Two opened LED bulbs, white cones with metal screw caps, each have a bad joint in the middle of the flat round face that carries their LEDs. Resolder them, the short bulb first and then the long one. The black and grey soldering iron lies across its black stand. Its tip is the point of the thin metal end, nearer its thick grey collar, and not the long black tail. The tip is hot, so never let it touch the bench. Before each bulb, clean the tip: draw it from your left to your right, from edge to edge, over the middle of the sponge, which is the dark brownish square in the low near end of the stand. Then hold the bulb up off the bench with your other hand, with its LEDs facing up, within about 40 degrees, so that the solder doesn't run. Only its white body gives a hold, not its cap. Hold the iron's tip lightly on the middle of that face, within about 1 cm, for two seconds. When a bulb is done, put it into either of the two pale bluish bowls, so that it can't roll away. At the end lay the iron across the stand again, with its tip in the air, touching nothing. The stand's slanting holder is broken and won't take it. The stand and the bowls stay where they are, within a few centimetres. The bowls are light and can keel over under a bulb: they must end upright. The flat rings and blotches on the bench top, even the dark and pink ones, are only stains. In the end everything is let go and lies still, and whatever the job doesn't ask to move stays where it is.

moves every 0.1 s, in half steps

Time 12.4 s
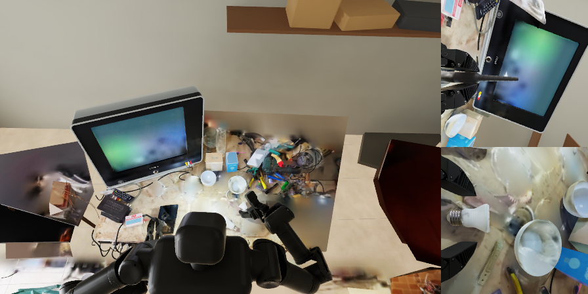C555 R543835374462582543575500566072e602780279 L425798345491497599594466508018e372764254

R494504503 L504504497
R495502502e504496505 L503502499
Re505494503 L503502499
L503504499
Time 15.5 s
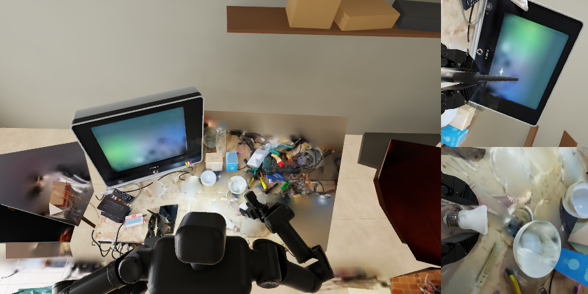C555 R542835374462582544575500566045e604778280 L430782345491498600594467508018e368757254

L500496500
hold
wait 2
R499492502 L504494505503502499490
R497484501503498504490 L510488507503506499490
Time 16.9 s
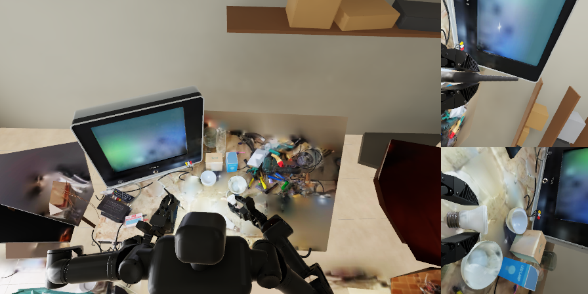C555 R521814377440545566573499568044e599780263 L451761362532493595590469468018e358743283

R416464500530498532490 L567434557510542503490
R418464501530498532490 L570436556511542506490
R417466498529496531490 L566442554509538505490e522402603
R418464501529496531490 L564448550509536505490e530412587
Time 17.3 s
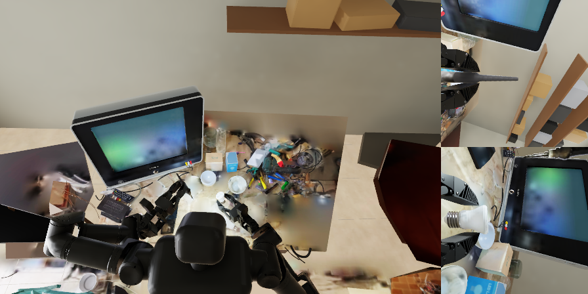C555 R504806377432515571572499569044e588787259 L465750373558491581577473442018e360726305

R427468504526498528490e424548498 L565464544509532505490
R435472503522498526490e424544502 L561476542507526504490
R455480503516498518490 L559494534504520502490
R471488503510500510490 L557506529504516502490
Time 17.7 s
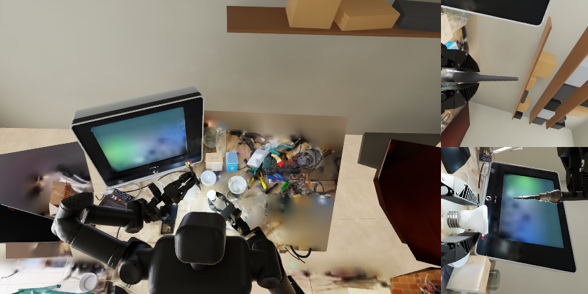C555 R493800377430494571571499570044e577794259 L477746381571489570566477429018e367718319

R487492502506500506490 L549518522502512501490
R493498501 L542520516502510501490
L527522510e518518530
L518522505e510520519
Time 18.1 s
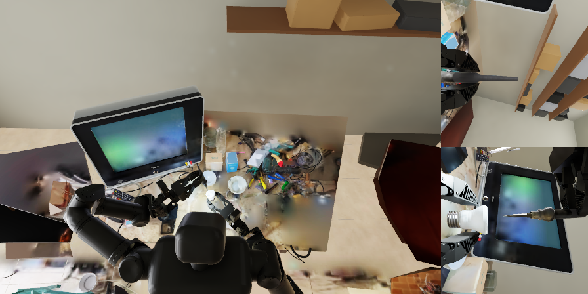C555 R492800378430492571571499570044e575795259 L484750384575488565562478425018e373719328

R499496502 L511520501
R499496502 L508516498
L504510497
L503506499
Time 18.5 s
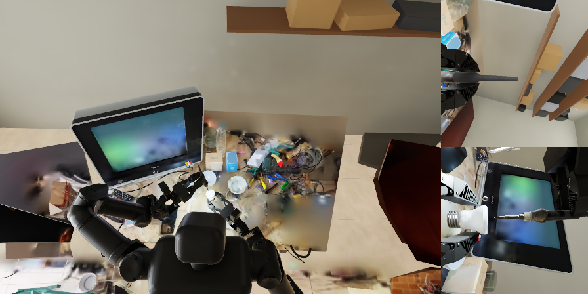C555 R492800378430492571571499570044e575795260 L486753384575489565562478425018e374722330

hold
hold
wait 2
L502502501
L504504500
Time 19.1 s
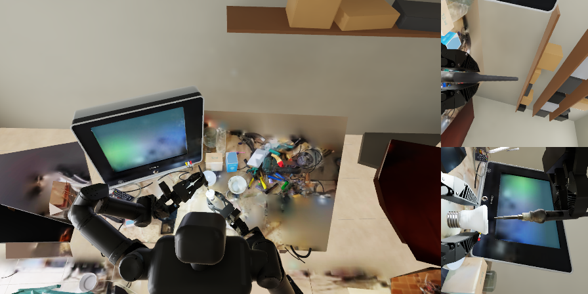C555 R492800378430492571571499570044e575795260 L486753384575489565562478425018e374722331

L504506500
L504506500
L504506500
L503506499
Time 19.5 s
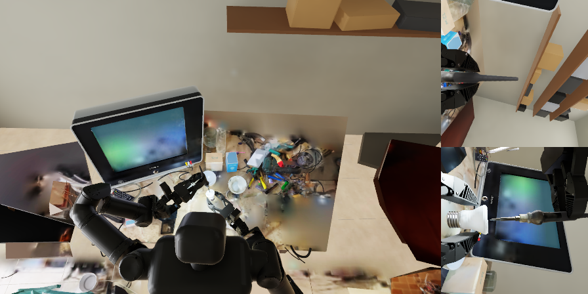C555 R492800378430492571571500570044e575795260 L487755384575489565562478425018e375723332

L501506498
L501506498
L503504499
L503506499
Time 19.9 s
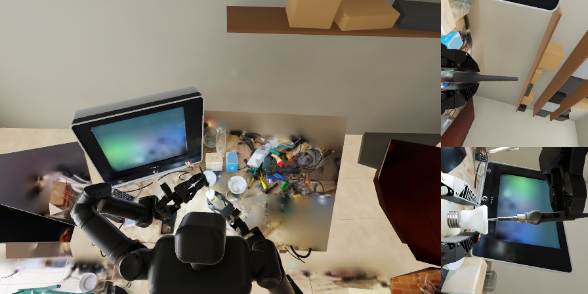C555 R492800378430492571571500570044e575795260 L487756383575489565562478425018e376724333

L501506498
L500506500
L501506498
L503508499
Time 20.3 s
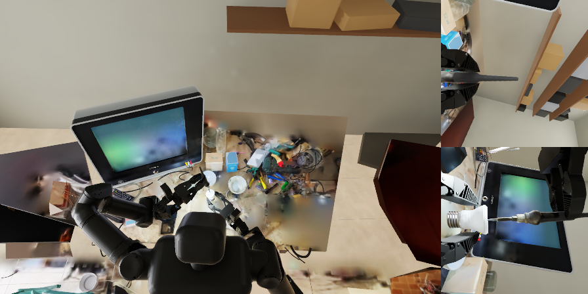C555 R492800378430492571571500570044e575795260 L487756383575488566562478425018e376725333

L500500500
hold
hold
hold
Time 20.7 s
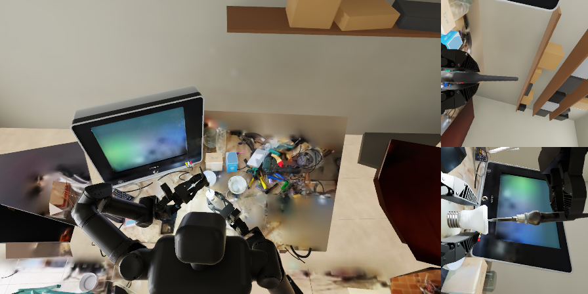C555 R492800378430492571571500570044e575795260 L487756383575488565562478425018e376724333

L500504500
L500504500
L500504500
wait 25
L499496502
L496490503
L480482498501496498490
L466474495499490497490
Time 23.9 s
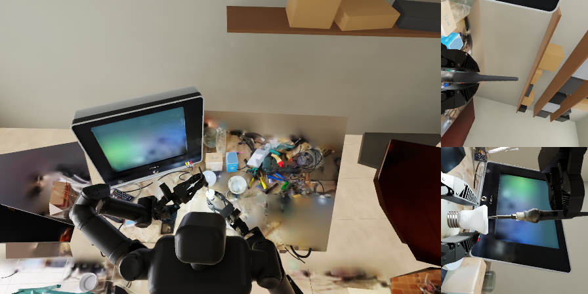C555 R492799378430491571571499570044e575795260 L485755383574489567564478426018e373724330

R499506506496500495490 L442474485497482496490
R498510512491500491490 L426474473498476495490
R497508526483498482490 L411488463498470495490
R496510537476496473490 L405496458497468494490e435554356
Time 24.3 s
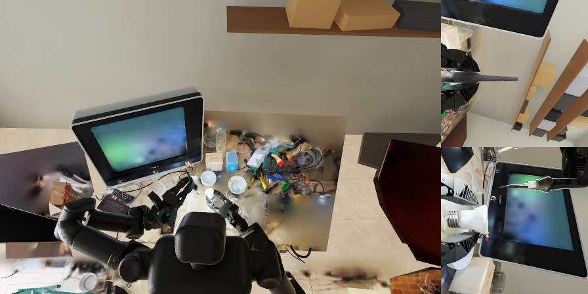C555 R491802381429506570570500571044e577796265 L470754377561490579576476439018e364727314

R498502546475494466490 L407510454494466494490e445568336
R497502553473494462490 L412516452497466494490
R495498559472496460490 L419526452498468492490
R491496559472494460490 L425540450497470494490e496516473
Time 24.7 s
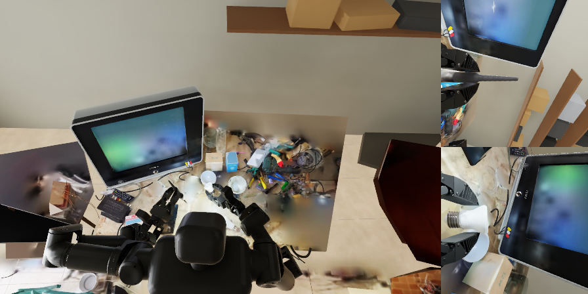C555 R491805391433541562567498574044e577797288 L452759367540491591587473459018e358735294

R489498558471494461490 L425550450494468494490
R493500560471494461490 L426552448493468496490
R491504559469494461490 L424552447494468494490
R493506560467494460490 L426550448494468494490
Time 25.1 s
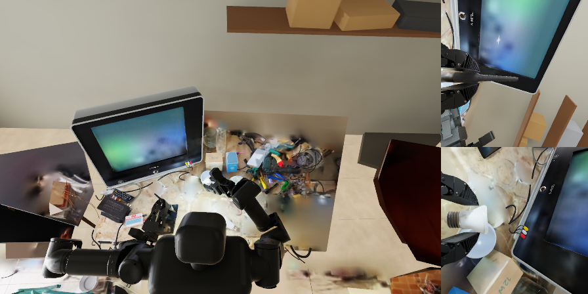C555 R487807401444569546562498578044e568787323 L437770356518493598593470481018e358741286

R501516564468496458490 L424552447494468494490
R512534570462498452490e480318660 L427550447496470495490
R519542578461498450490e442320637 L433552455496474495490
R520546577468500451490e409338601 L443548462496476495490
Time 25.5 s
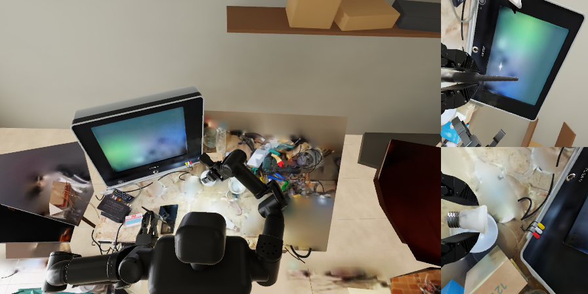C555 R486813412465590524558501581044e562760349 L423780346497497600595467501018e359747274

R514552551477500463490 L459546475499484497490
R515556535483500473490 L471544487499490497490e524530422
R518556521491500484490 L481542497e527530426
R515550510496502491490 L481542501
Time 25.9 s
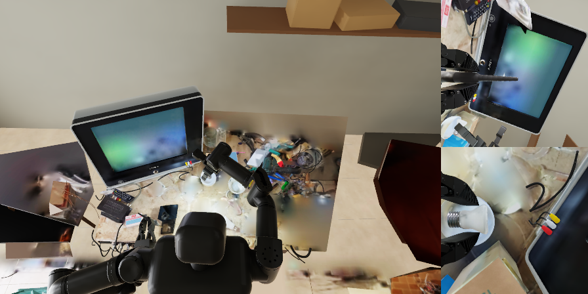C555 R486823418479597515557500582044e547746356 L418790343492499600594467508018e363752262

R512542502e495496502 L488534505
R507536499e497496501 L490530506
R515522506 L493518505
R511516501 L494510503e511514483
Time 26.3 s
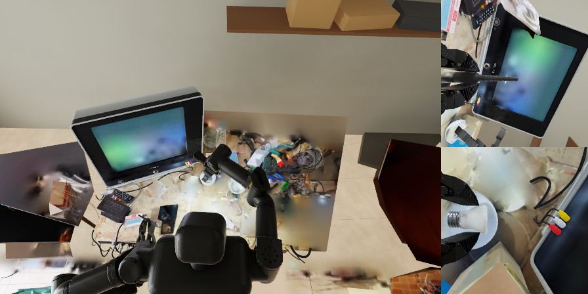C555 R487828418479597514558501582044e546746356 L417797343492499600594467508018e366756258

R507512499 L496500503e508508486
R507510499 L495496502
R507506499e504490502 L497492505
R507506499e504490502 L497494505
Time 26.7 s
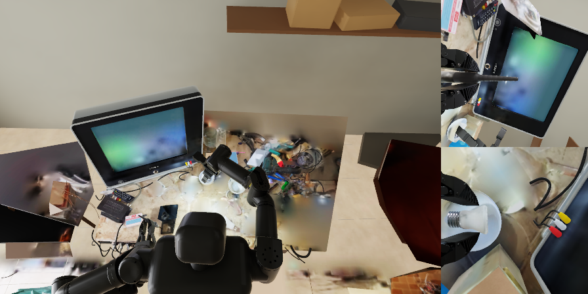C555 R486829418479597513557501582044e546745356 L416797343491499600594467508018e366757257

R512504504 L498492504
R512504504 L498492504
R511504501 L498492504
R507504499 L498492504
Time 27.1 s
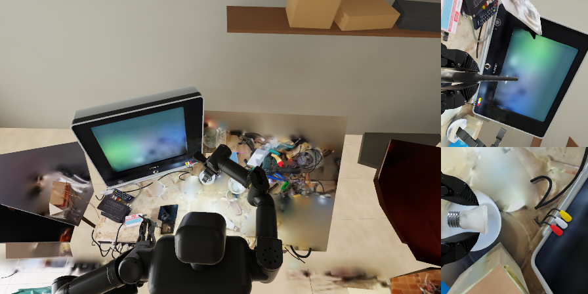C555 R487829418480597514558501582044e546745356 L416797343491499600594467508018e367757257

R507504499 L498492504
R507504499 L498492504
R507504499 L498494504
R507504499 L499496502
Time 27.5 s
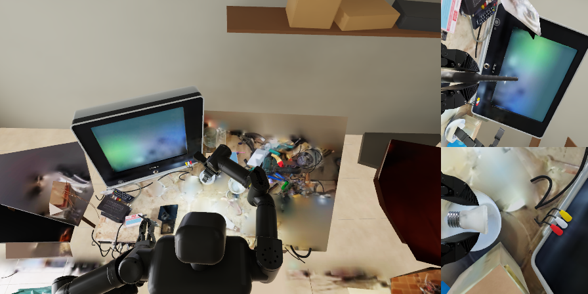C555 R487829418480597514558501582044e546745356 L416797344491498600594466508018e367757257

R507504499
R507504499
R506504501
R506502501
R506502501
R504502500
R504502500
R507502499
R507502499
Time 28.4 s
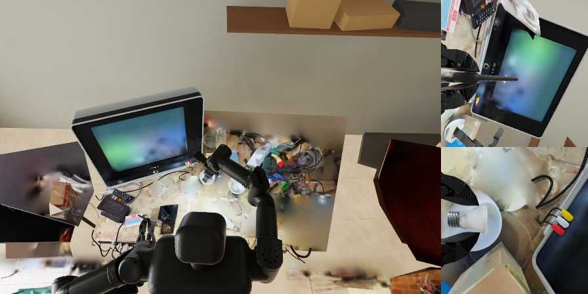C555 R487829418480597514558501582044e547745356 L416797344491498600594466508018e367757257

R508502498
R506500497
R505500496
R502498496
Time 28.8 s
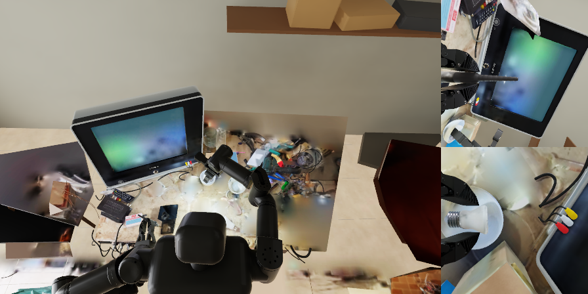C555 R489830417480597514558500581044e548745356 L416796344491498600594466508018e367757257

R501498498502500501514e505486503
R500498500502500501507e504484502
R506498506502498496506
hold
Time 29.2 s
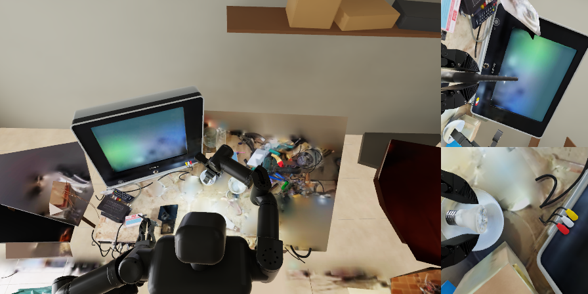C555 R489830417480597514558500582050e549743356 L416796344491498600594466508018e367757257

hold
hold
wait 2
R500492500
R503484499
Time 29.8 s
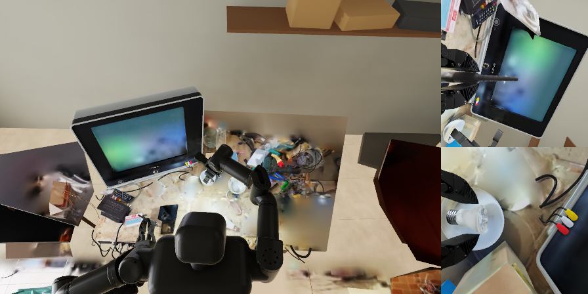C555 R489829417481597514557500582050e549743357 L416796344491498600594466508018e367757257

R505468496
R506454497
R510444490503500504540
R514442483503500504540
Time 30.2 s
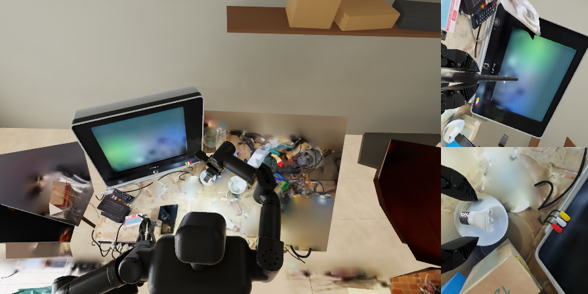C555 R491820415480597514558500582067e555740356 L416796344491498600594466508018e367757257

R524442465504498509536e575478491
R526440448507494513518e598478483
R549454435508494511507
R543464421509492514500
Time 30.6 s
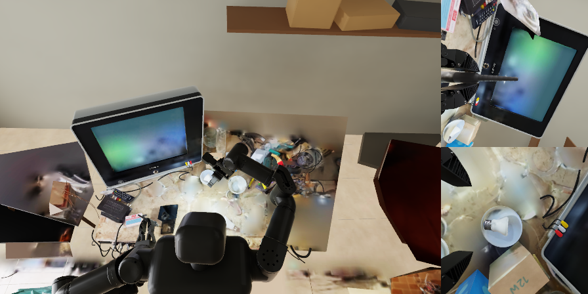C555 R498810404472594518556501583095e574738351 L416796344491498600594466508018e367757257

R548482408509492514500
R552494401509492514500
R554502395509492514500
R554500395509492514500
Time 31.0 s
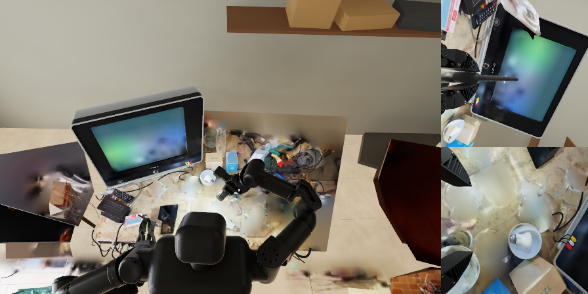C555 R509808385462590522552501586095e598741335 L416796344491498600594466508018e367757257

R554500393509492514500
R555500394508492515500
R555502391506492515500
R556502392507494513500
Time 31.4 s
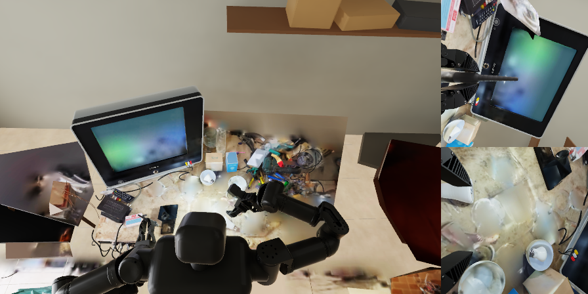C555 R521808365452584526547500588095e616738310 L416796344491498600594466508018e367757257

R548516399507494513500
R542530405503494511500
R530546416501494510500
R522556430502496508500
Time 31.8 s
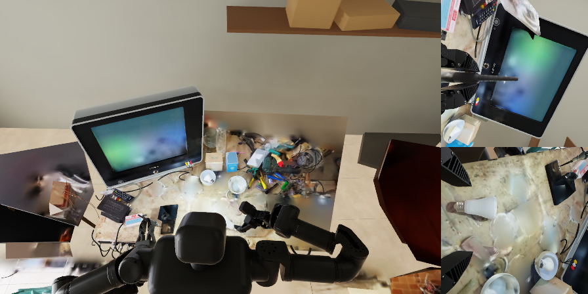C555 R529814350444578529543498590095e622729286 L416796344491498600594466508018e367757257

R513550443499498506500
R508534459
R505516482
R503506495
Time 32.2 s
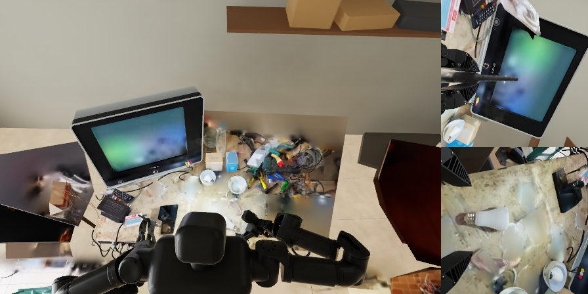C555 R530820343442577527543500590095e622727281 L416796344491498600594466508018e367757257

hold
hold
L502502501
L506502501
L504504500
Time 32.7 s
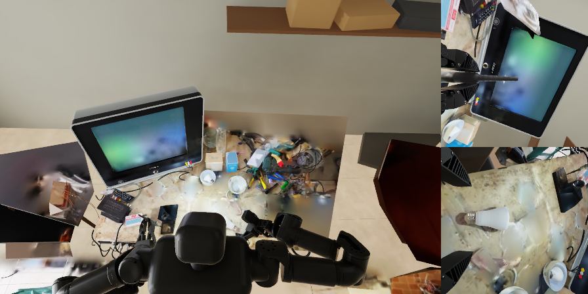C555 R530820343442577528543500590095e622727281 L417796344491498600594466508018e367758257

L505504498
L503506499
L503508499
L501508498
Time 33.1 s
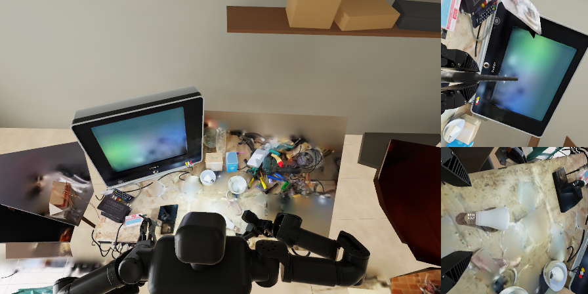C555 R530820343442577528543500590095e622727281 L417797344491497600594466508018e368759256

L501510498
L501510498
L500510500
L500500500500500500490
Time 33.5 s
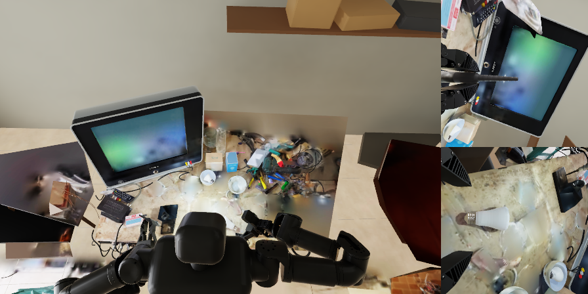C555 R530820343442577528543500590095e622727281 L417798344491497600594466507018e368759256

hold
hold
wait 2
R497506501499500502479 L502502501
R494510503499500502479 L504504500
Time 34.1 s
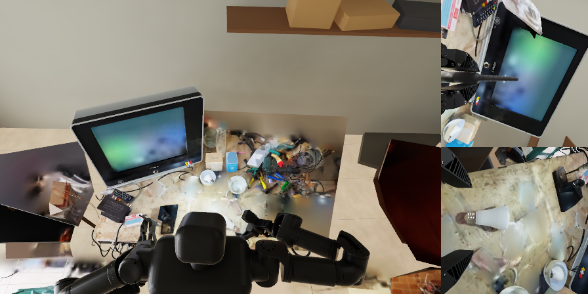C555 R530820344442577528543500590087e622728282 L417798344491497600594466507018e368760255

R484522505500498500482 L511504501
R477532508500498500492 L516504500
R470540509 L522504498
R469544511 L526504498
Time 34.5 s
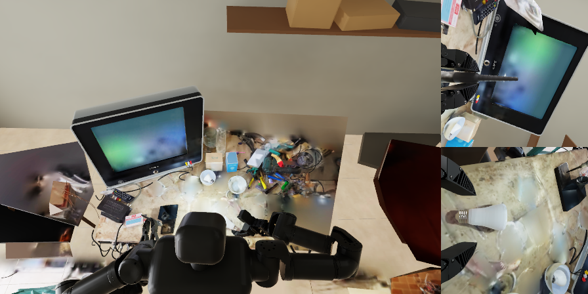C555 R525827346442577528543500590074e621735289 L421798344491496600594466507018e370762254

R470542509 L528504499
R473540508 L528504499
R479532505 L523504499
R482524504 L519504499
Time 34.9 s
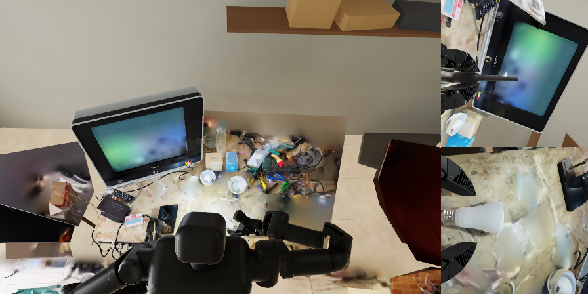C555 R521833348442577528543500590074e620742296 L425798344491496600594466507018e372764252

R487516502 L512504499
R491510500 L505504498
R496506498 L503504499
R497504496 L501504498
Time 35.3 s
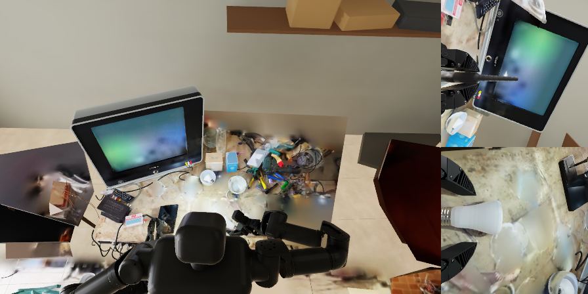C555 R519835349442577528543500590074e619744297 L426798344491496600594466507018e373765251

R497502496 L501504498
R497502496 L501504498
L501504498
L501504498
L501504498
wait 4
L504502500
L509502500
R500500500500500500460 L513502500
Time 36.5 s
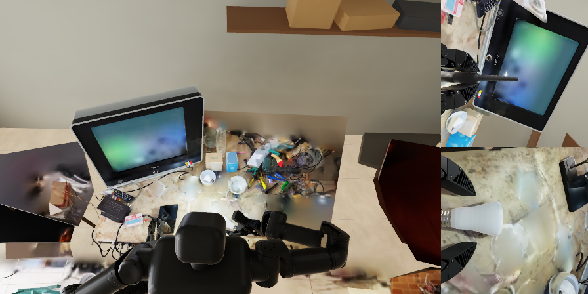C555 R519835348442577527542500591071e619744298 L427798344491496600594466507018e373765251

R500500500500500500460 L515500501
R500500500500500500460 L512488502
R499500502500500500460 L508478502
R500500500500500500460 L506452501
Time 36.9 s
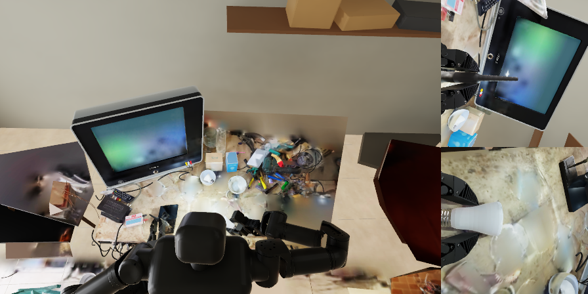C555 R519835348442577527542500591045e619744298 L429796344491498600594466508018e373765251

R500500500500500500460 L505434503
R502500501500500500460 L505426503
L504426502
L503452504e491478495
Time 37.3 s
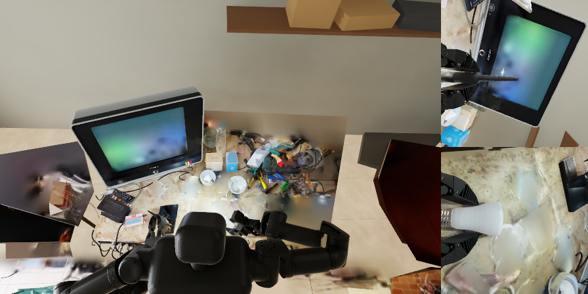C555 R519835348442576527542500591045e619744298 L431784344491498600594466508018e369759253

L501478503e502494488
L497494501
L499492502
L498492504
L498492504
L499492502
L499492502
L499492502
L499492502
L499492502
